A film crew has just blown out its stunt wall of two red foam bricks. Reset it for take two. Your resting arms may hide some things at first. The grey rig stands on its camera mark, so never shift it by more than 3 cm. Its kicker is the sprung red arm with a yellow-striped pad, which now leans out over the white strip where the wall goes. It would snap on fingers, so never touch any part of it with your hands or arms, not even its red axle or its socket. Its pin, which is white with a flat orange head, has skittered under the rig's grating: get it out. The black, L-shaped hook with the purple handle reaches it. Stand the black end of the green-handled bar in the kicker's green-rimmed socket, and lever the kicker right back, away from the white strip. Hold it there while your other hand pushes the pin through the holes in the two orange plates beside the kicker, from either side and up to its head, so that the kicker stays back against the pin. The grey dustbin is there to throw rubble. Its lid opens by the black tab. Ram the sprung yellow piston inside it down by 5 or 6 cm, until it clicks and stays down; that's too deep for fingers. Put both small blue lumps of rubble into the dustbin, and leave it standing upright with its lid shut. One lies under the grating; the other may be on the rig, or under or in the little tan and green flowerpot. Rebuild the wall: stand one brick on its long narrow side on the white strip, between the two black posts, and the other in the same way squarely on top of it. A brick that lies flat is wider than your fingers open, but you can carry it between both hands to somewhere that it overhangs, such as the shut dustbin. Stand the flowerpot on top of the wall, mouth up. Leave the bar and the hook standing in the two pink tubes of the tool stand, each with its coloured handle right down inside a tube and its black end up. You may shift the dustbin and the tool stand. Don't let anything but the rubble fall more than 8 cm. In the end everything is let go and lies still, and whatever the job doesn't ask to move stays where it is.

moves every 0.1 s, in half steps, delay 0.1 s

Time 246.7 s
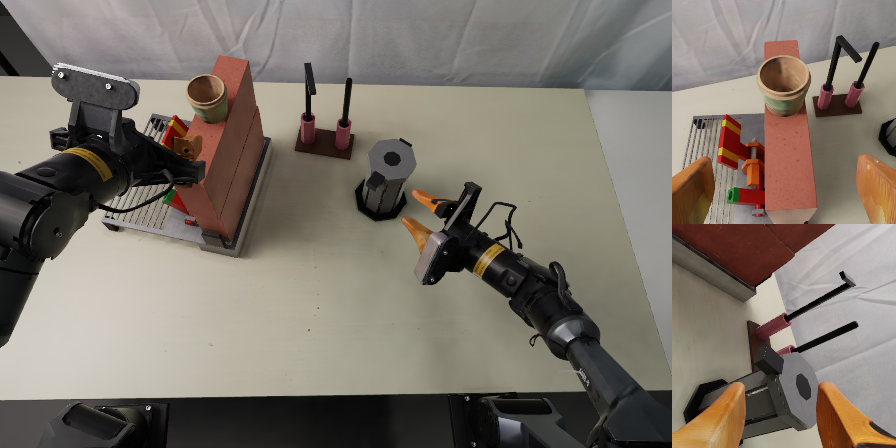C565 R538661333439531572528423557042 L455619334519563576597499477083

R502502496
R500502496
R500502496
hold
R500504498
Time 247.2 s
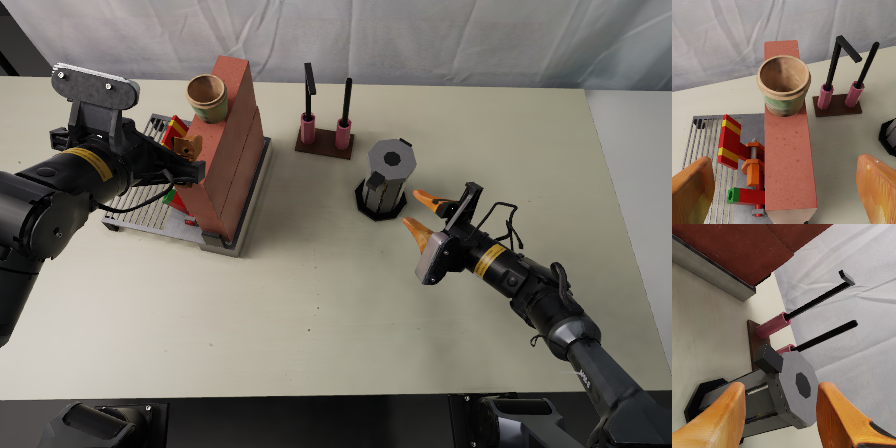C565 R539661333439531573529423557042 L455619334519563576597499477083

R500504498
hold
hold
hold
hold
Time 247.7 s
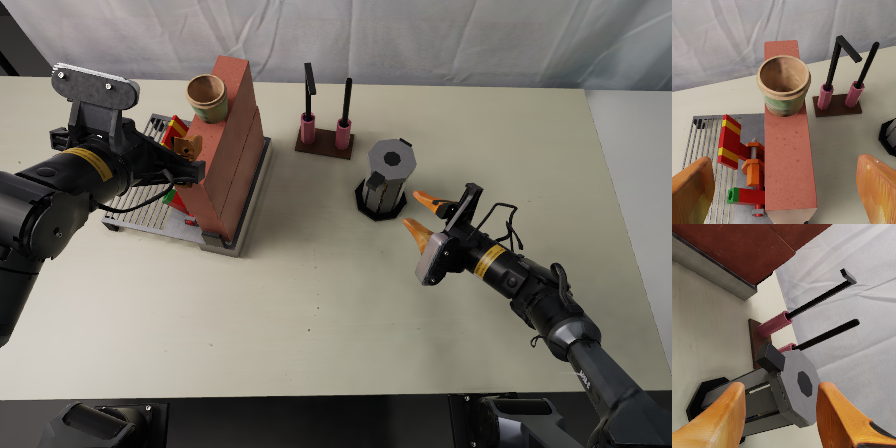C565 R539662333439532573528423557042 L455619334519563576597499477083

hold
hold
hold
hold
hold
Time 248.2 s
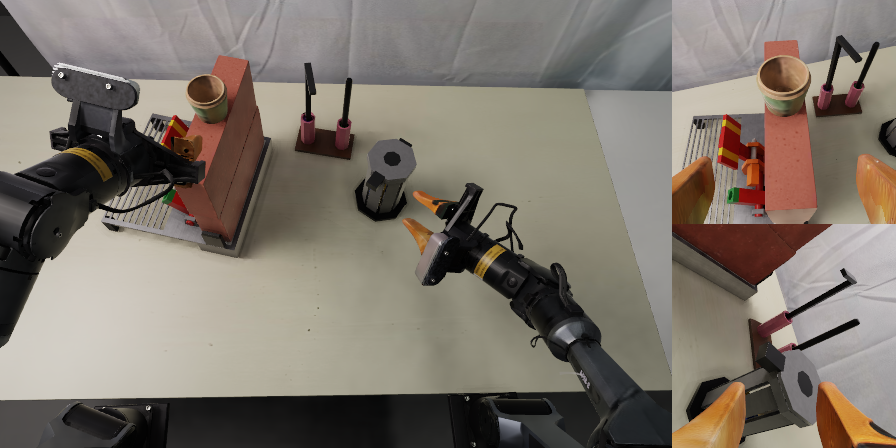C565 R539662333439532573528423557042 L455619334519563576597499477083

hold
hold
hold
hold
hold
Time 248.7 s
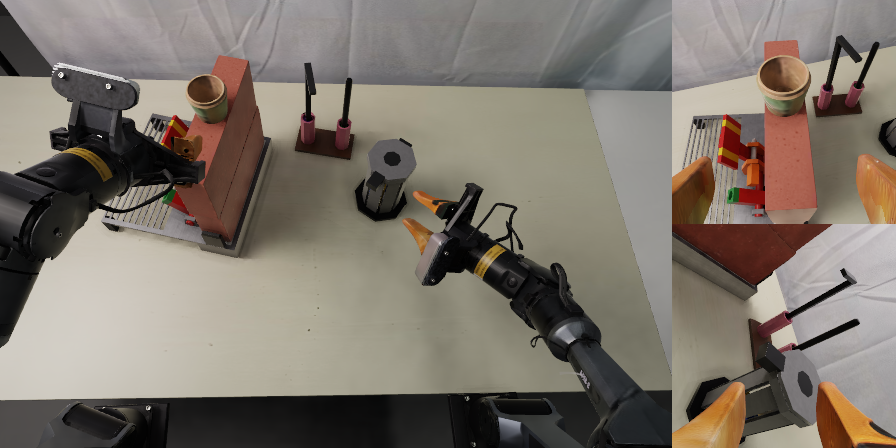C565 R539662333439532573528423557042 L455619334519563576597499477083

done
